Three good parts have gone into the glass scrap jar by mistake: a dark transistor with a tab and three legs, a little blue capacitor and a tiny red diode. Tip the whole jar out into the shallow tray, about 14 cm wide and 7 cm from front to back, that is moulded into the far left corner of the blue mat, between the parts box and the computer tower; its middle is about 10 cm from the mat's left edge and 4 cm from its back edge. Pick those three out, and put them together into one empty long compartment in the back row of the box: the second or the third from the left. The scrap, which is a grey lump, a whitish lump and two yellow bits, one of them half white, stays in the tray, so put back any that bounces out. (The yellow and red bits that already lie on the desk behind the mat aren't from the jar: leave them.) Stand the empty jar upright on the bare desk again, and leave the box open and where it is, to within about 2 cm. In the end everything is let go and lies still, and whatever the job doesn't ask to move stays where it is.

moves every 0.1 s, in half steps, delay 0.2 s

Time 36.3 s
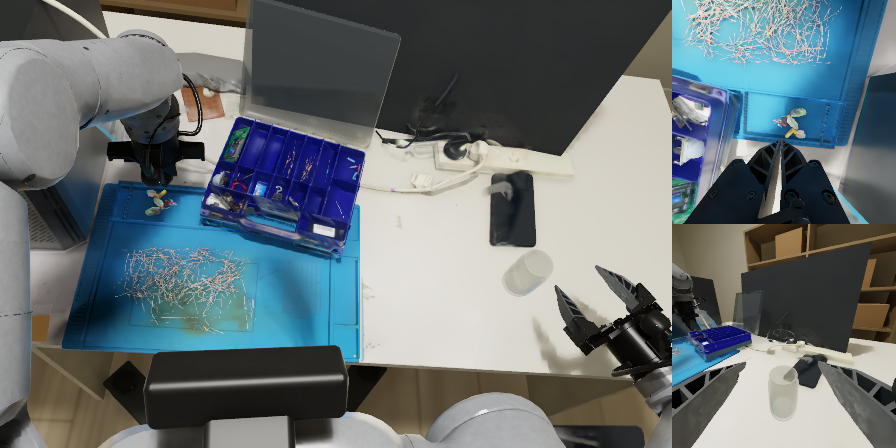C561 R614673326458514590591500542082e584657217 L453699374500600500400500492000e443584313

hold
L500504500500492500514
L500508500500482500512
L498514500500478500509
L498516502500476500500
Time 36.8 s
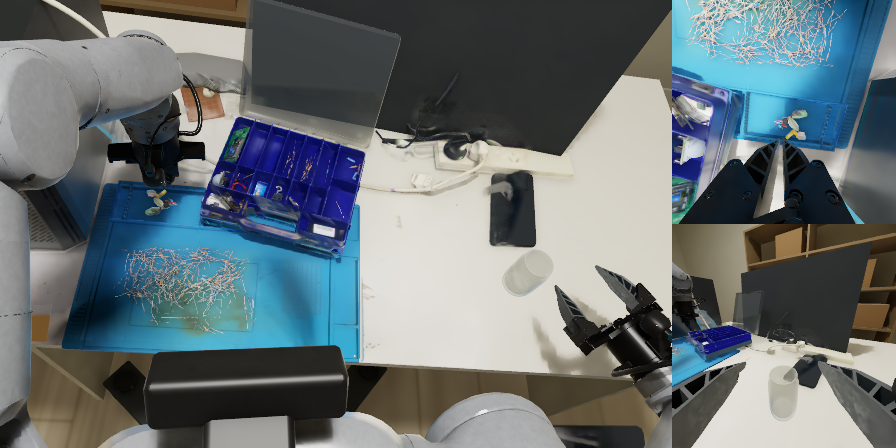C561 R614673326458514590591500542082e584657217 L454699373500600500401500487008e443584313

L498514502500480502500
L498514502500480502500
L500514502500476500500e490516504
L498514502500480500500e488514505
